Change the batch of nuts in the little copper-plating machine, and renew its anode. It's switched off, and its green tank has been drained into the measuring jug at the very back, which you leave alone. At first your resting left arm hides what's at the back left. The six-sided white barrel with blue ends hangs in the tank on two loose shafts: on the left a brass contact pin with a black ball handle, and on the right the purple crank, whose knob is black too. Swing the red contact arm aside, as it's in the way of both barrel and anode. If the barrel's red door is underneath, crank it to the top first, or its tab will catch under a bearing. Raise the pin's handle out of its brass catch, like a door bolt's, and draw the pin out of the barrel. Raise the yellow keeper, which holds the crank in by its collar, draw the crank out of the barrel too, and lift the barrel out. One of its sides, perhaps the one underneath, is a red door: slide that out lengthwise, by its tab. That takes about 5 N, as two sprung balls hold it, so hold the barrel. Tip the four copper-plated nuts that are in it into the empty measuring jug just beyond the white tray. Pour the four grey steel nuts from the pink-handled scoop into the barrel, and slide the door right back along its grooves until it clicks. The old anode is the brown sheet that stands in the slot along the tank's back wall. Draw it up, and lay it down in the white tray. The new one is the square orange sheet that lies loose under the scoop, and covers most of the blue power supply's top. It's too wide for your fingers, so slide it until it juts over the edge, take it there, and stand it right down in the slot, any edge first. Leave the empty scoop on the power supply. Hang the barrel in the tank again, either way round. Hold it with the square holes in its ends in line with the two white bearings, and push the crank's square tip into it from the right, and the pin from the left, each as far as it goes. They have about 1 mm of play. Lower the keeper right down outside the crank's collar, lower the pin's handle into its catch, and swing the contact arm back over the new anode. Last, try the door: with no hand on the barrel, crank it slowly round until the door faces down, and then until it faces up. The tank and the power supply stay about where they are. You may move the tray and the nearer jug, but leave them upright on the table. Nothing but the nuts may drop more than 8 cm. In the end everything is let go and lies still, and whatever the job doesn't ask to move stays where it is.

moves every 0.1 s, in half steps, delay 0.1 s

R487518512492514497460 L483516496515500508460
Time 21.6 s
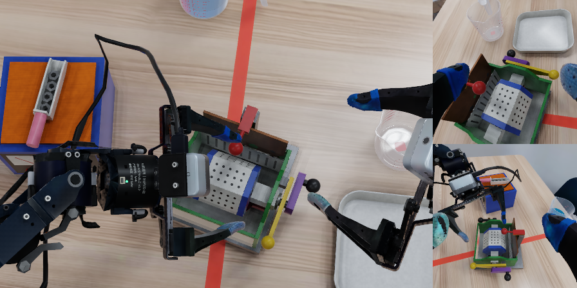C570 R528643296413527541539488591091e587618228 L510685300590541512504521402091e428653255

R473540523485528496460 L465532494528498515460
R462550521481530496460 L448542484531498520460
R464558518479530496474 L441542479531498522475e451468480
R466562518479530496486 L439536475531498520488e451464480
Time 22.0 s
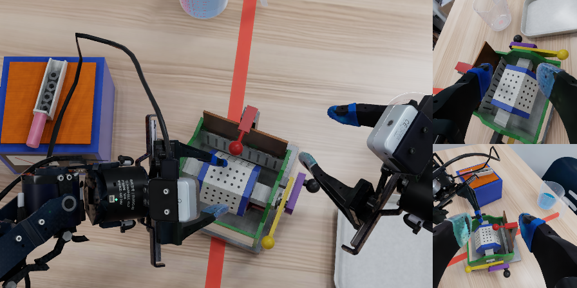C570 R524651303426536557559493580036e585623230 L503690300586545525503544410036e423650252

R466566516479530496500 L436536473531500522500
R469568514479532496500 L437536479531500522500
R471570510480532498500 L439536479531500522500
R470568504480530498500 L440538487531498522500
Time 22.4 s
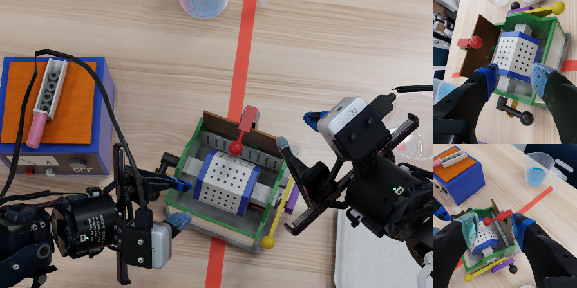C570 R520663308444546569577499563032e581633234 L492696298579548538497565424033e416645248

R470566500479530496500 L442542491529498523500
R469558498479532496500 L450544500529498521500
R469552496481532496500 L457546507531498520500
R469546494481530496500 L466544518530496518500
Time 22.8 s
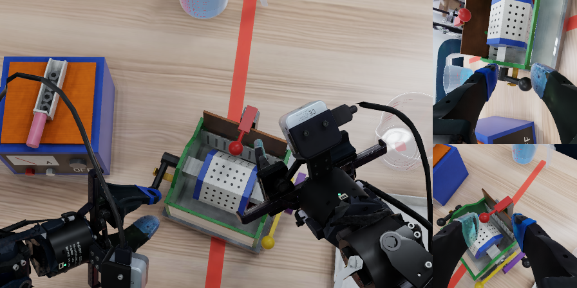C570 R515673310464556575590501543032e574643237 L482703299572548551487581442033e415644245

R469540490484528498500 L476540519526498515500
R473526491488520499500 L486530516519498510500
R475524491488518499500 L493516507507498505500
R481522494488520497500e450538502 L498504504
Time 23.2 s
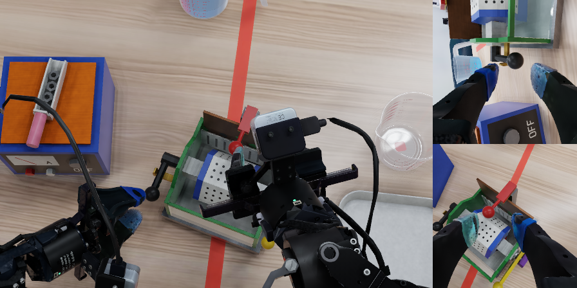C570 R511680310479563574597501526032e566650240 L478710302568546558482586453033e417646244

R477522493488518497500e445540493
R481518490490514503500
R483516490490512503500
R489516493492516499500
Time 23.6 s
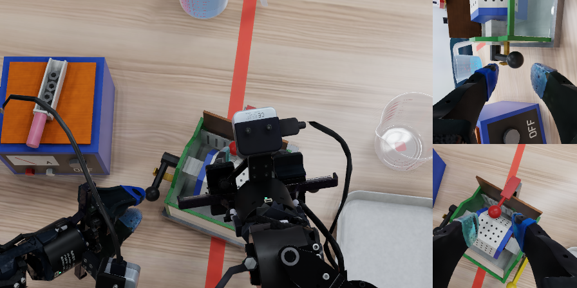C570 R509682310488567573599499517032e557656240 L478709302568546558482586453033e417647244

R483516490490516499500
R480518486488516501500
R483516490490514503500
R487514492492508503500
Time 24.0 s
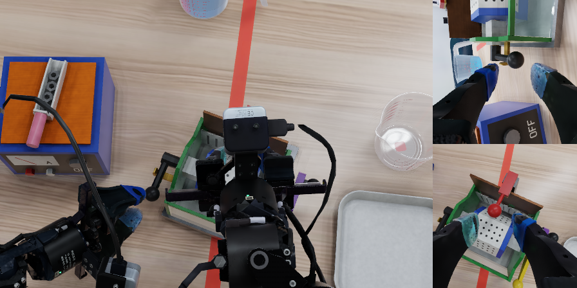C570 R506684310497570572600498507032e549660238 L478709302568546558482586453033e417647244

R493510493494504503500e481506490
R497506492e489504491
R497506490
R497506492
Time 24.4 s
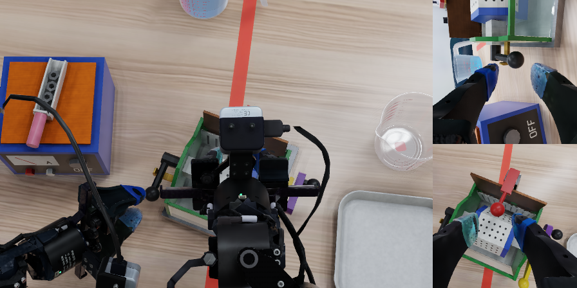C570 R506684310498570571600498505032e546661237 L478709302567546558482586453033e417647244

R497506494
R497504494
R500502496
hold
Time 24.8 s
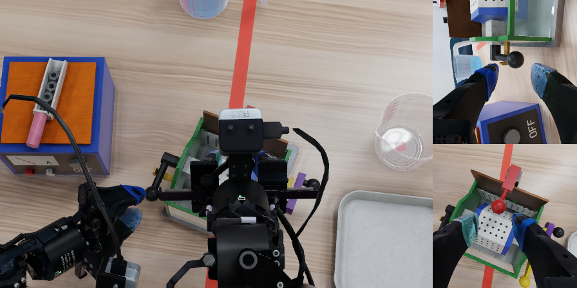C570 R506685309498571570600499505032e546661237 L478709302567546558482586453033e417647244

hold
hold
R499510510
R498522520
R501526526500502502500e469508492
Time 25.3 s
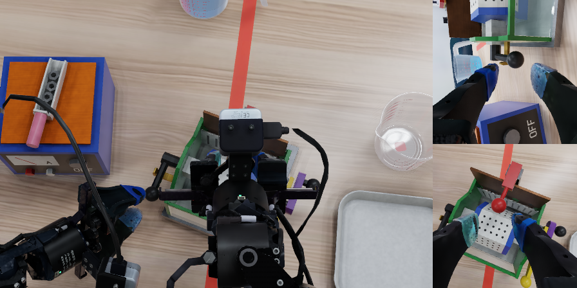C570 R505688310497572569600499504032e544661236 L478709302567546558482586453033e417647244

R501524528e462508488
R499516512500502502478
R498508502500500500478
R498500502502500500488
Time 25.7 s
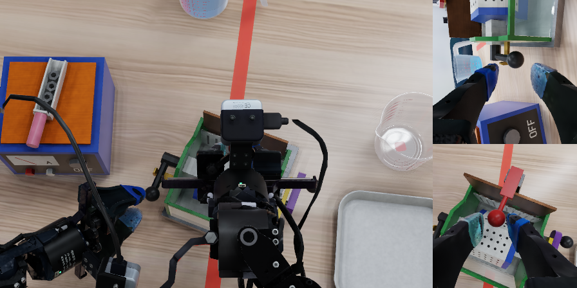C570 R506690314497572570600500504018e540662236 L478709302567546558482586453033e417647244

R498500502502500500492
R500500502500500500492
R500500502500500500493
R514500498500484500490
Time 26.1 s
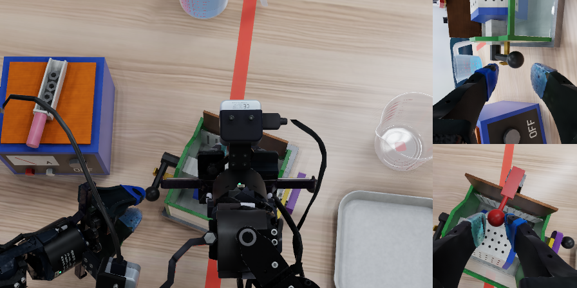C570 R505690314497572570600500504018e542662235 L478709302567546558482586453033e417647244

R527500493500466500490
R545502493500462496490
R548502498502464496490
R547500506502464496490
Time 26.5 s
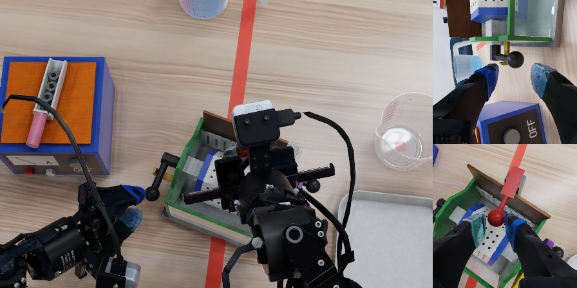C570 R510690313477571567595501531018e551659235 L478709302567546558482586453033e417647244

R548502510500464496490
R546502517500464496490
R547504523502466496490
R539504520501484494490
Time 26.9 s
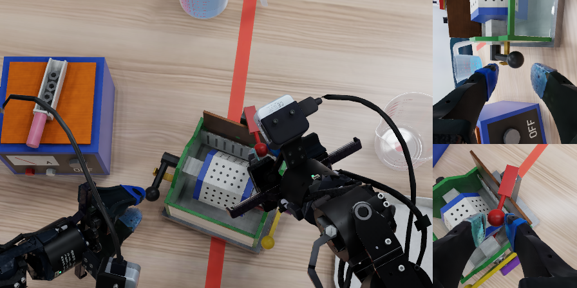C570 R515690313457571556581502559018e560655237 L478709302567546558482586453033e417647244

R537506526501488494490
R523504521502478496490
R514504518500476498490
R508504513498478498490
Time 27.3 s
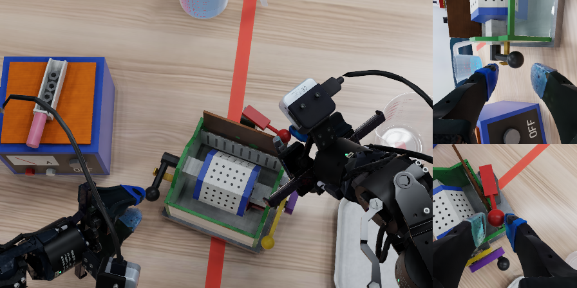C570 R522690318453571552574499567018e563652241 L478709302567546558482586453033e417647244

R503504512498480498490
R501504510500482498490
R501504510500482500490
R499504508500484500490
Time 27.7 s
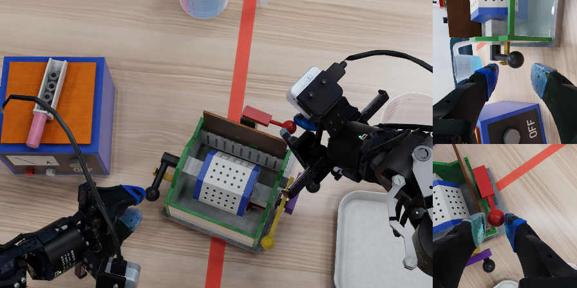C570 R523690320447571546565499576018e564650246 L478709302567546558482586453033e417647244

R498506504498490498490e508484519
R496504500e510486513
R495504495
R496502497
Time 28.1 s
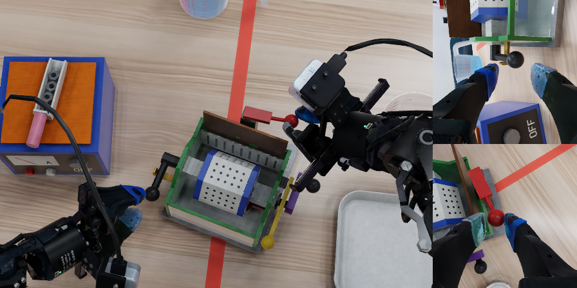C570 R524690322446572544562499578018e565648249 L478709302567546558482586453033e417647244

R496502497
R496502497
R496502497
R496502497
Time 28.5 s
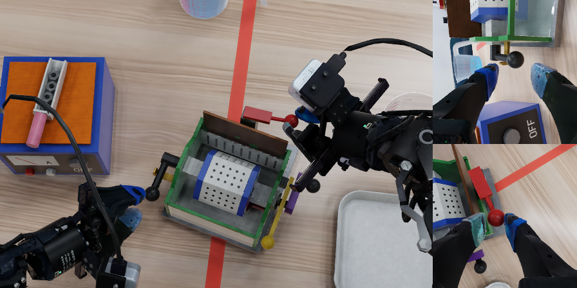C570 R524690322446572544562499579018e565648249 L478709302567546558482586453033e417647244

R496502497
R496502497
R498502496
R498502498
R498504498
R496502498
R496502497500500500515
R496502497500500500515
R514482486502500500510
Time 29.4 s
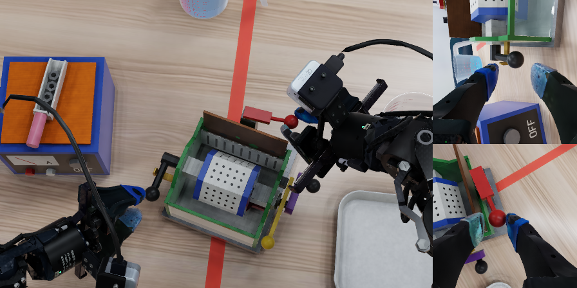C570 R522691321445572542561500579030e566647248 L478709302567546558482586453033e417647244

R540460479506502497500
R541470473519496488500e554464461
R531490470530490478500e549466458
R521506457529486476500
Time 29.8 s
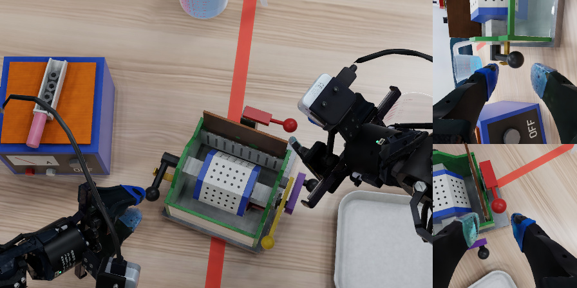C570 R527687315448571548557486581031e572644242 L478709302567546558482586453033e417647244

R517508454530488478500
R516512450530488478500
R512512446528486481500
R511516444528486481500
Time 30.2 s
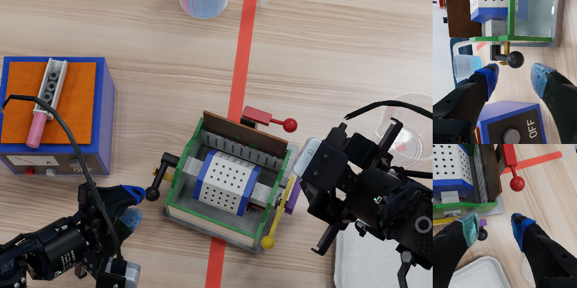C570 R529690305453566559545461580031e577640233 L478709302567546558482586453033e417647244

R509518444528486479500
R503520441528486479500
R497518444528486481500
R492522447528486483500
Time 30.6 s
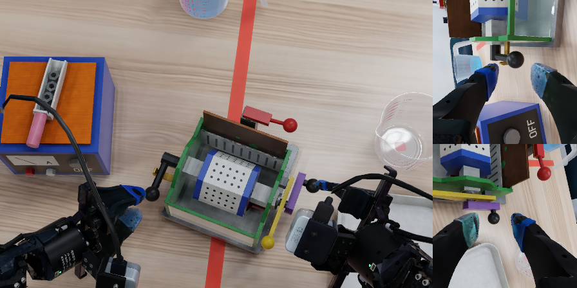C570 R529695294457560567529438573031e579637227 L478709302567546558482586453033e417647244

R490522451528486483500
R485524456528486481500
R483524462528488481500
R491514479515494490500
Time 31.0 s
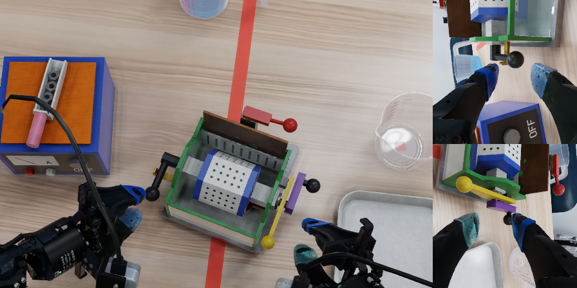C570 R525699285456550574511421560031e578638223 L478709302567546558482586453033e417647244

R490512483513496492500
R489506489521494487500
R484512484517492490500
R493506493511496495500
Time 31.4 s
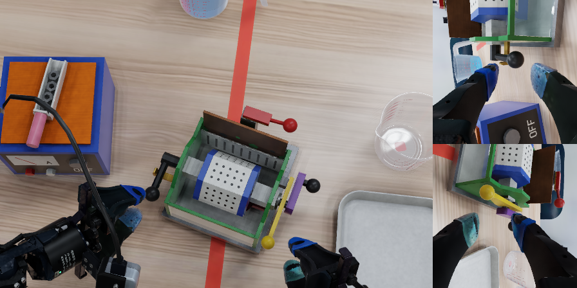C570 R522702281454545577502414551031e576641221 L478709302567546558482586453033e417647244

R496504497509498495500
R494502499513498492500
R492504497511498493500
R492504497511498495500
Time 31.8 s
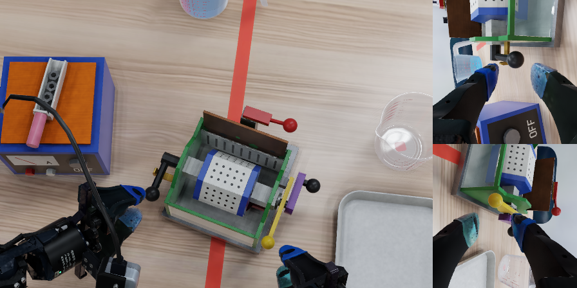C570 R520704280455542578497411546031e574644221 L478709302567546558482586453033e417647244

R492502497511498495500
R494504497511498495500
R498500500508498497500
R504500503
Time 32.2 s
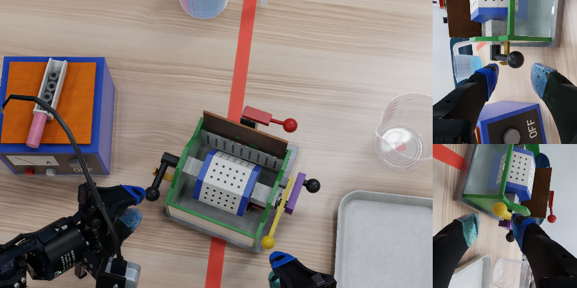C570 R518705279454539580493409540031e572645220 L478709302567546558482586453033e417647244

R505496505e497500490
R505496505e497500490
R507496505
R505496505
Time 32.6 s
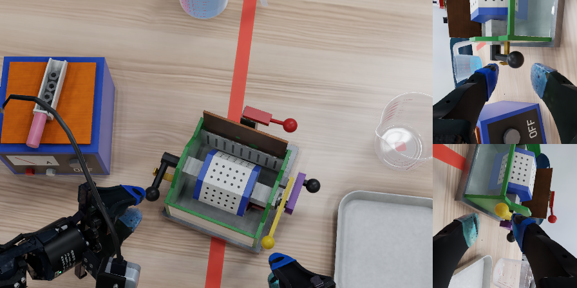C570 R518705278454539580493409540031e571646219 L478709302567546558482586453033e417647244

R504496503
R502496504
R502498502
hold
hold
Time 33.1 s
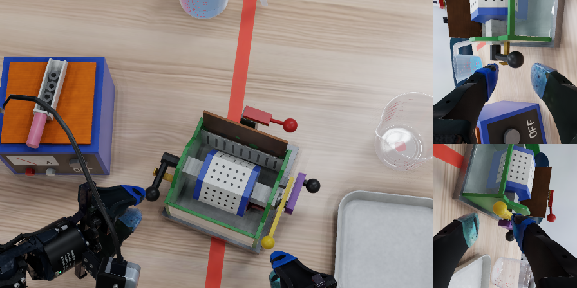C570 R519705279454538580493408539031e571646219 L478709302567546558482586453033e417647244

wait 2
R500504518
R500506536
R495508543
R487508540
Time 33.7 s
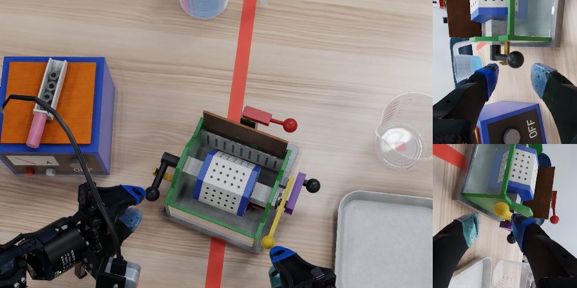C570 R518707283454539580492409540031e570647221 L478709302567546558482586453033e417647244

R489506524502500500487
R495500513500500500487
R499500506500500500492
R498500504
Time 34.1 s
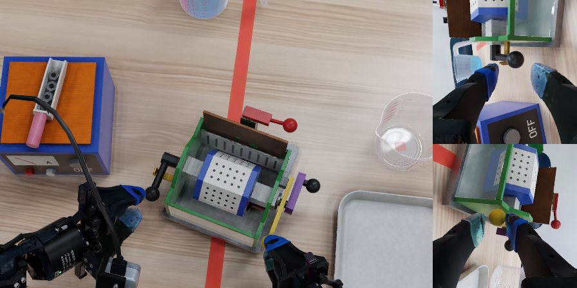C570 R517707285454539580492408540019e568649222 L478709302567546558482586453033e417647244

hold
hold
hold
R503484506489500505500
R505468509479500509500
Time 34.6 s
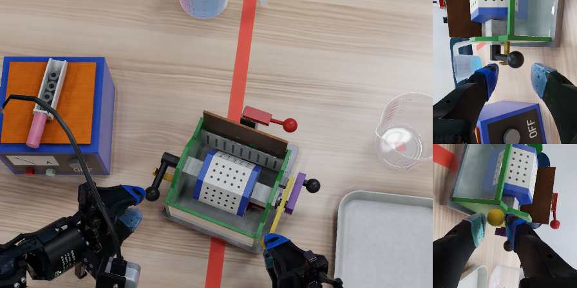C570 R517707286454541579494410544018e570648223 L478709302567546558482586453033e417647244

R508458513477498509500
R508456519477500511500
R509456523479500511500
R509458525479498511500
